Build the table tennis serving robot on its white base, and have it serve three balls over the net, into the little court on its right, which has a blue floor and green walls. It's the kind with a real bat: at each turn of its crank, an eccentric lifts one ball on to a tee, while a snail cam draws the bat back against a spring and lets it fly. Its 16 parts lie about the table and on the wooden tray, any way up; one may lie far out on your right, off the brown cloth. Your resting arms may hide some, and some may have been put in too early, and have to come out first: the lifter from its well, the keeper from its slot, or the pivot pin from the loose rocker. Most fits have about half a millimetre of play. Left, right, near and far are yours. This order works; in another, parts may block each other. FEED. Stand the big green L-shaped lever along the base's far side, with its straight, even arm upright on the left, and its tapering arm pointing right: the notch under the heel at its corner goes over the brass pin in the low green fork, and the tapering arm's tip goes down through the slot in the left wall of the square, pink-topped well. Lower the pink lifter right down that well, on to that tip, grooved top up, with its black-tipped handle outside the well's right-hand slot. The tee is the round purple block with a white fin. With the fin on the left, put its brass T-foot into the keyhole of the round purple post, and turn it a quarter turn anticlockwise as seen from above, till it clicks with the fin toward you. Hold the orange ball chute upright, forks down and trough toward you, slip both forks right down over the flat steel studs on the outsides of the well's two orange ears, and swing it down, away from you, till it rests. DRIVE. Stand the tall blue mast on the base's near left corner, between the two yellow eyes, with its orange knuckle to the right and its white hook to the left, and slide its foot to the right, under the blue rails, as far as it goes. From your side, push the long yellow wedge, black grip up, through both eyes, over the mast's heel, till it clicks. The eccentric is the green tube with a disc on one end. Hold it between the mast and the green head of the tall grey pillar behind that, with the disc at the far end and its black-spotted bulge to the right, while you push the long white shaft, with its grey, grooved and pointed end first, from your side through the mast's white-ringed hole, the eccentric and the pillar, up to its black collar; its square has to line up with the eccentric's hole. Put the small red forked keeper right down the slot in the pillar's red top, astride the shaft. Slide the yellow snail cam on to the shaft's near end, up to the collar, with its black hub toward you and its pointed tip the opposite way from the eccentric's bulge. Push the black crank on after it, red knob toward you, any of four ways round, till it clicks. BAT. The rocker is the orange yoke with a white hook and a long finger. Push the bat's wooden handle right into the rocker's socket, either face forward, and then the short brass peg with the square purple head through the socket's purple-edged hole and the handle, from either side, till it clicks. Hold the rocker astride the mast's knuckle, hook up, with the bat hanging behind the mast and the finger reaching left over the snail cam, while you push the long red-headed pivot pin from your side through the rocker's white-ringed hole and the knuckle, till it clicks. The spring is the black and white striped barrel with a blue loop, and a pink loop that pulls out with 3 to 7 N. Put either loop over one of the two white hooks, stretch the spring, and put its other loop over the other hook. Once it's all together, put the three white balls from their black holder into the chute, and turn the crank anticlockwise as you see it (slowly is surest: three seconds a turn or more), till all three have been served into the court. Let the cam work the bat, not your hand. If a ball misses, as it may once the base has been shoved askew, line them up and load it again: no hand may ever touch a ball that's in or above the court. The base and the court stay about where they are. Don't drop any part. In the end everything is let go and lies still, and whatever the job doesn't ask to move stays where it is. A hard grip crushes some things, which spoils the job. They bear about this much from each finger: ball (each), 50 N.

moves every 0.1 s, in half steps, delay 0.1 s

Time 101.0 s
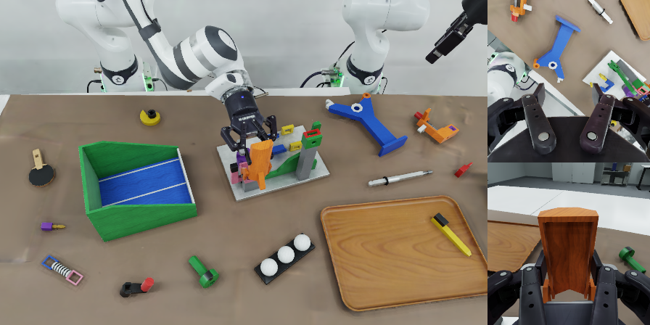C555 R514682376531525408405499467050e416589476 L612641425473595511443493418064e620589535

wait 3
R496494502500500496490
R492486504500502492490
R492486504500502492490
R492486504500502492490
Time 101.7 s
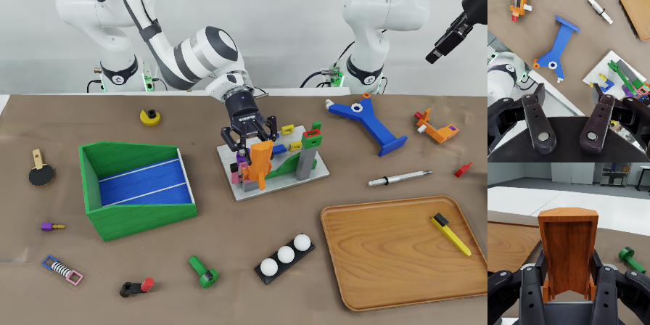C555 R514682376531525408405499468050e416589476 L612641425473595511443493418064e620589535

R494486504500500494490
R494486504500500494490
R494488504
R496490506
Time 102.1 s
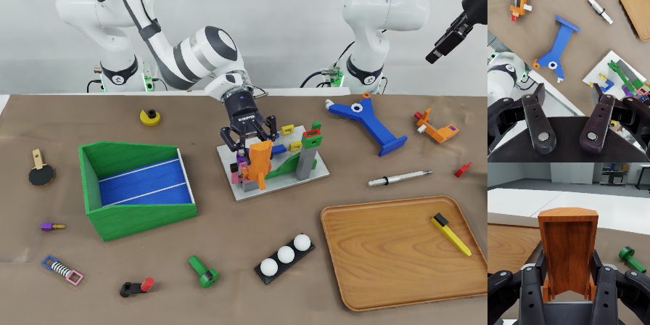C555 R514681376531524408405502468050e416589477 L612641425473595511443493418064e620589535

R494496506
R494502504
R492506504
R494506502
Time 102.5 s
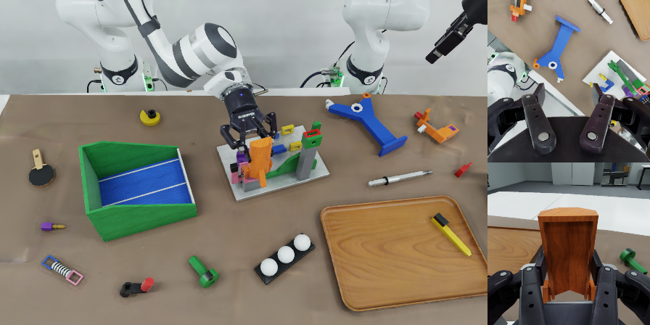C555 R514680377532524408405502468050e416589478 L612641425473595511443493418064e620589535

R496504500
R500502500
hold
hold
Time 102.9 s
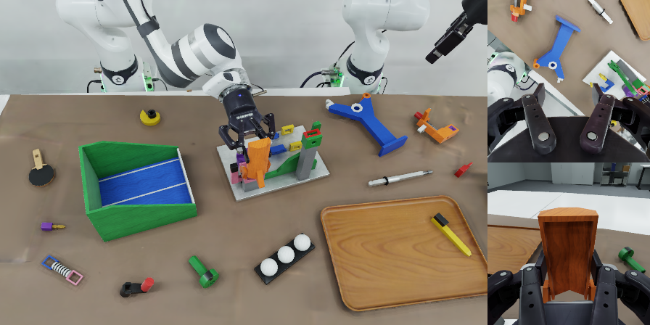C555 R513680377532524408405502468050e416589479 L612641425473595511443493418064e620589535

hold
R502502500498502500490
R502504500496502498490
R502506500
R502510498
R502514496
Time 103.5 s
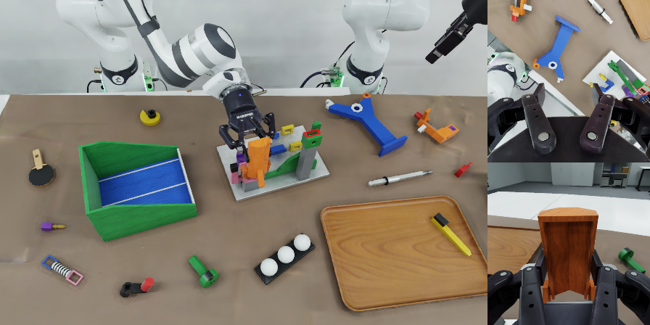C555 R513680377532523408405502468050e416589479 L612641425473595511443493418064e620589535

R504516496
R504518496
R506522496
R506524496
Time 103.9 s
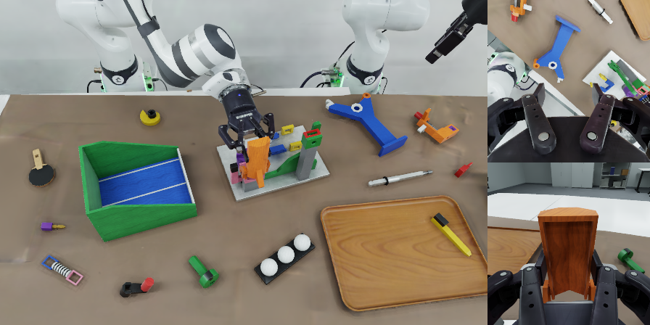C555 R513680377532522408405502468050e416589479 L612641425473595511443493418064e620589535

R506526496
R506532496
R506538496
R506540496
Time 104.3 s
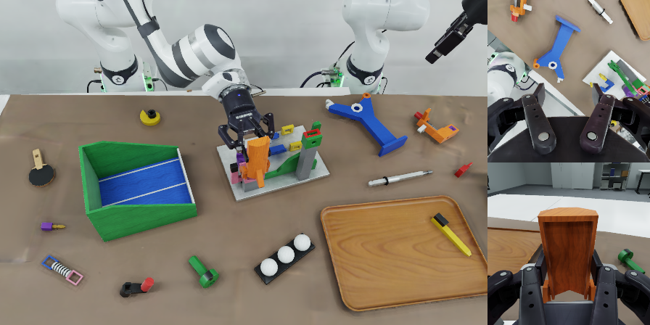C555 R513680377532521407405502468050e416589478 L612641425473595511443493418064e620589535

R506546494
R504550496
R504550496
R502554496506502502490
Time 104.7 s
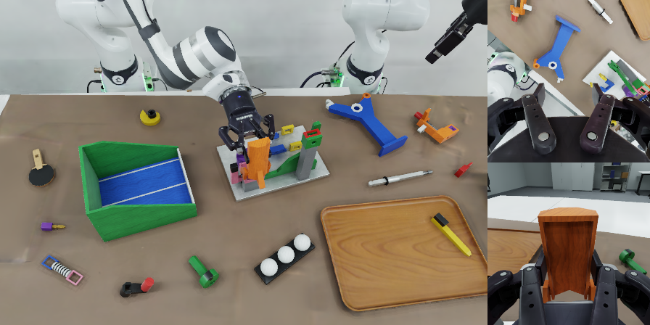C555 R513682377532520407405502468050e416589476 L612641425473595511443493418064e620589535

R502556498506502502490
R504552496
R504550496e498522446
R504550496
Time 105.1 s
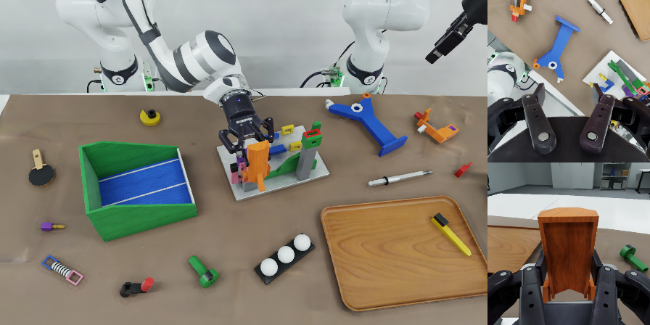C555 R513684377532520407405502468050e416590474 L612641425473595511443493418064e620589535

R504552496
R504558494508502502490
R500500500500500500490
hold
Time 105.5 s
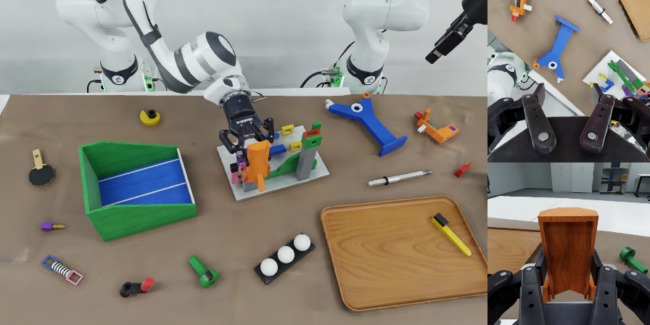C555 R513684377532518407405502468050e416590473 L611641425473595511443493418064e620589535

hold
hold
hold
hold
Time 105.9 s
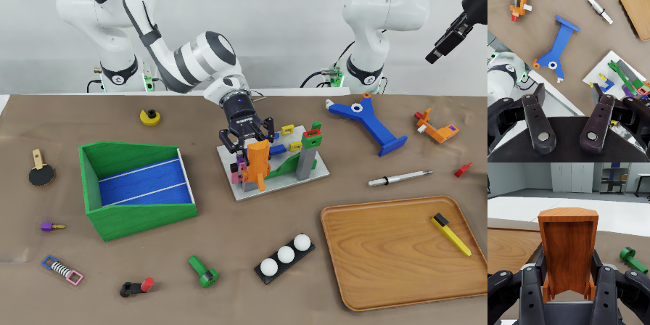C555 R513684377532518407405502468050e415590473 L611641425473595511443493418064e620589535

R502506490514500506490
R507510482528500511490
R509512474542500515490
R509516470547502518490
R511518470549502518490
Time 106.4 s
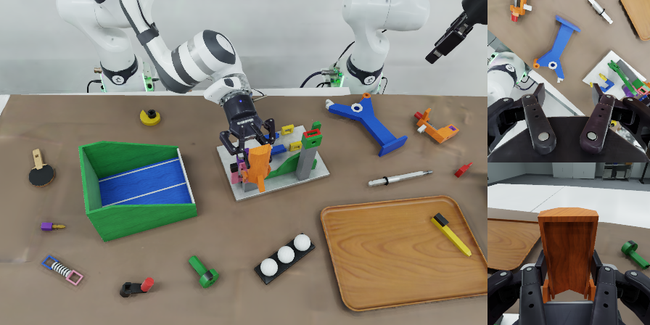C555 R514685375531534411406502467050e414590473 L611641425473595511443493418064e620589535

R511520468549502518490
R513524464549502518490
R515528460549500518490
R515534456550500516490
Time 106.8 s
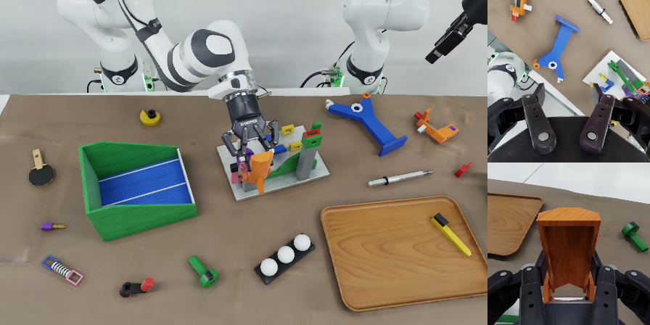C555 R514687373526557422405501469050e413591470 L611641425473595511443493418064e620589535

R517538457552498516490
R515542458552498516490
R515544462552498516490
R515548464552498516490
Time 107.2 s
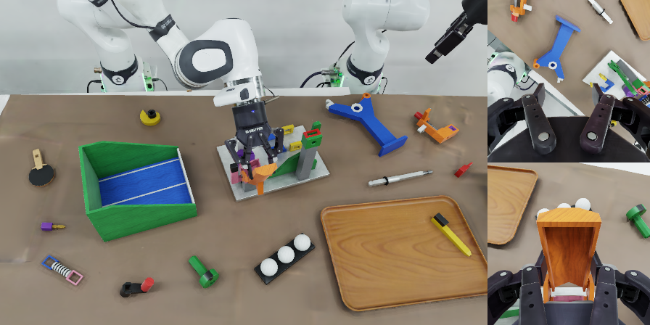C555 R516689370521575437405501470050e411595463 L611641425473595511443493418064e620589535

R513552466553498518490
R513554468555498518490
R511556470558498516490
R511558474560498516490
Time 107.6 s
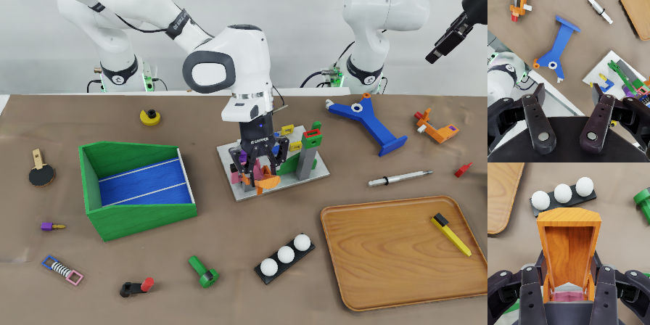C555 R516693367513588455405499470050e410601453 L611641425473595511443493418064e620589535

R511560476560498516490
R509560480558498516490e543596415
R509558484552498516490e550590428
R506556488546498513490
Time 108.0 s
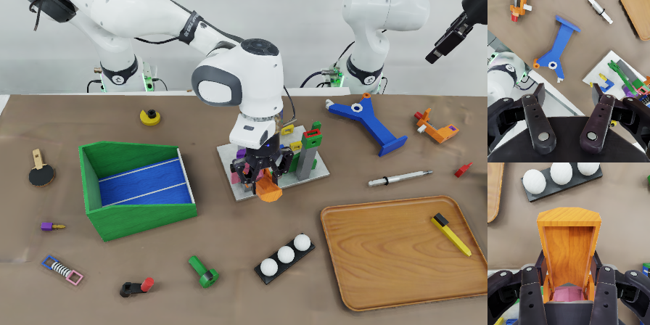C555 R517697366507596474405499470050e412609444 L611641425473595511443493418064e620589535

R506554490542498511490
R504554492542498511490
R504554494542498511490
R504550496536498509490
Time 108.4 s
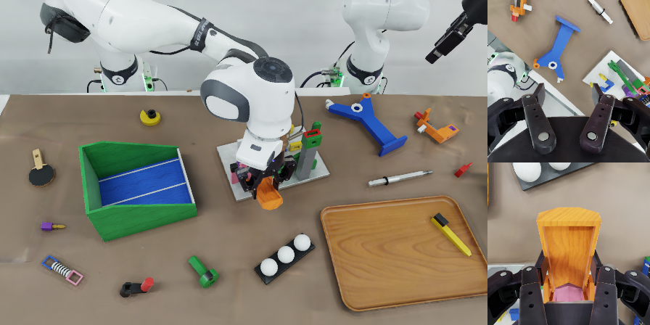C555 R517700365501600492405498470050e418617438 L611641425473595511443493418064e620589535

R504546496528498505490
R504540496520498503490
R504536496516498501490
R504534496514498500490
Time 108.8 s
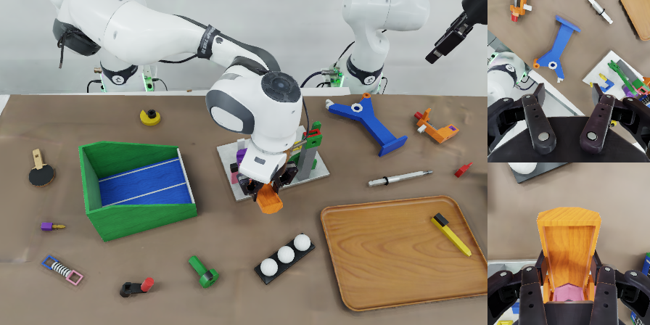C555 R517701365499600499404498470050e421622436 L611641425473595511443493418064e620589535

R504534496512498500490
R504532496510498500490
R504526498508498498490
R504516498506498498490
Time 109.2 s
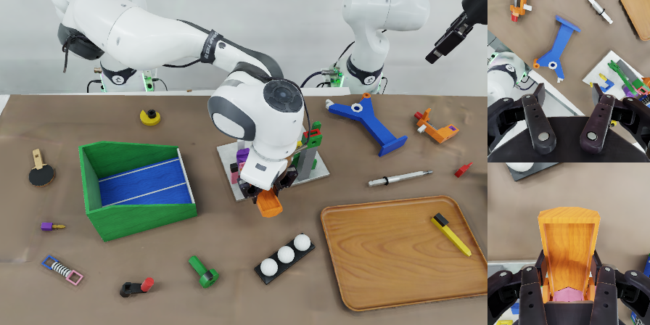C555 R517705364497600503405498470050e423625435 L611641425473595511443493418064e620589535

R502506500
hold
hold
hold
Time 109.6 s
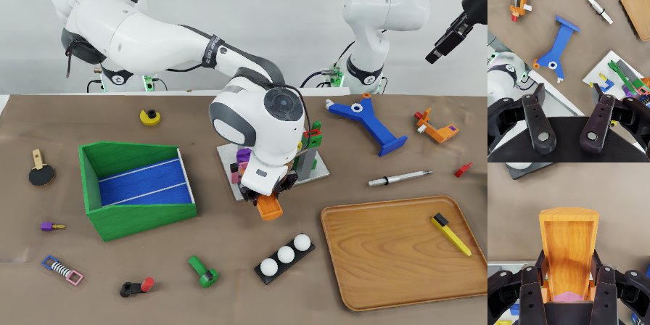C555 R517706364498600504405499469050e424626434 L611641425473595511443493418064e620589535

R502500500500500498514
R502500500500500498513
R502500500500500498513
R502498500500500498509
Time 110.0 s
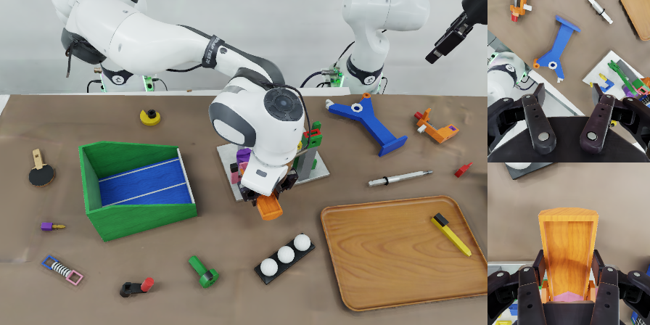C555 R517707364497600505405499469063e424627434 L611641425473595511443493418064e620589535

R506492504
R508488506
R508488506
R504490506
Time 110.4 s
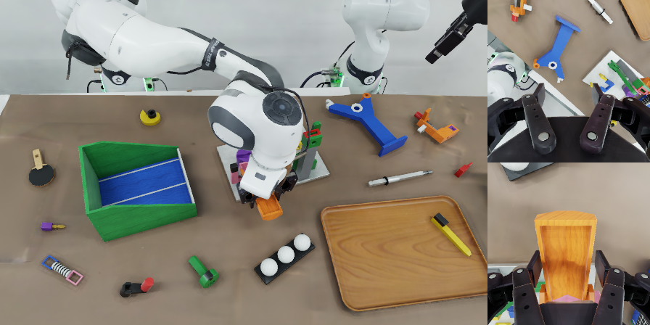C555 R518707364498600505405500469063e424627434 L611641425473595511443493418064e620589535

R500492504
R496494502
R494496502
R494496502
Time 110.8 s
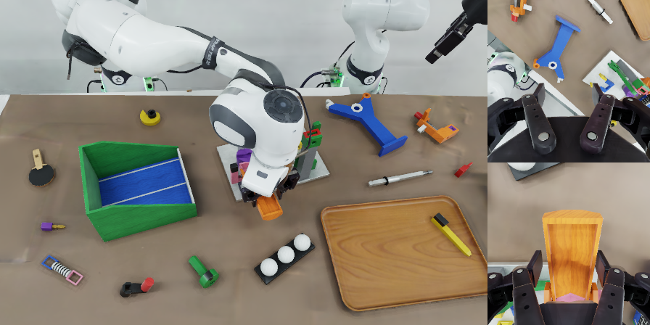C555 R518706364499600505405500469063e424627434 L611641425473595511443493418064e620589535

R494496502
R494496502
R494498502
R494500504
R496502504
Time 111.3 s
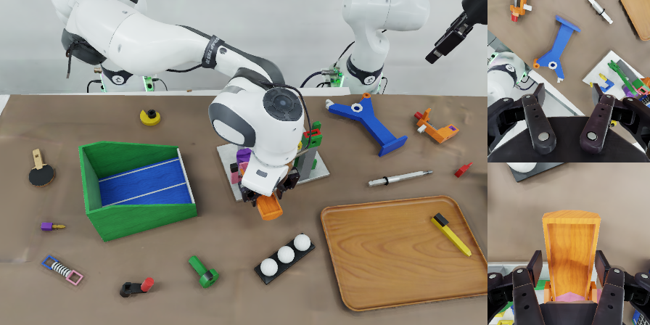C555 R518705364499600504405500469063e424627434 L611641425473595511443493418064e620589535

R496504504
R498502504
hold
hold
